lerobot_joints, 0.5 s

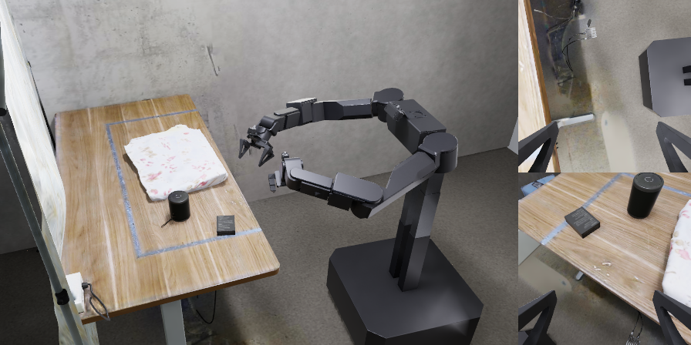R joints -74 31 63 -74 -72 0 53, 758 -113 157, 61 49 -63, 62 -78 -1, 99. L joints 79 -19 -67 54 89 -63 -86, 657 65 117, -4 -42 -91, -100 10 0, 99. Torso joints 100. Base. Camera 1148 1552 1263, -21 -80 -56, -97 25 0
{"right_j1.pos": -74.4, "right_j2.pos": 30.9, "right_j3.pos": 63.4, "right_j4.pos": -74.3, "right_j5.pos": -72.1, "right_j6.pos": 0.3, "right_j7.pos": 52.6, "right_grip.pos": 99, "left_j1.pos": 79.0, "left_j2.pos": -19.4, "left_j3.pos": -66.7, "left_j4.pos": 54.0, "left_j5.pos": 89.1, "left_j6.pos": -63.2, "left_j7.pos": -86.3, "left_grip.pos": 99, "t1.pos": 100.0, "forward.pos": 0.0, "left.pos": 0.0, "turn_left.pos": 0.0}

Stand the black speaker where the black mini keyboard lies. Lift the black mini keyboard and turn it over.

{"right_j1.pos": -74.4, "right_j2.pos": 30.9, "right_j3.pos": 63.4, "right_j4.pos": -74.3, "right_j5.pos": -72.1, "right_j6.pos": 0.3, "right_j7.pos": 52.6, "right_grip.pos": 99, "left_j1.pos": 79.0, "left_j2.pos": -19.4, "left_j3.pos": -66.7, "left_j4.pos": 54.0, "left_j5.pos": 89.1, "left_j6.pos": -63.2, "left_j7.pos": -86.3, "left_grip.pos": 99, "t1.pos": 100.0, "forward.pos": 21.1, "left.pos": 13.2, "turn_left.pos": -0.6}
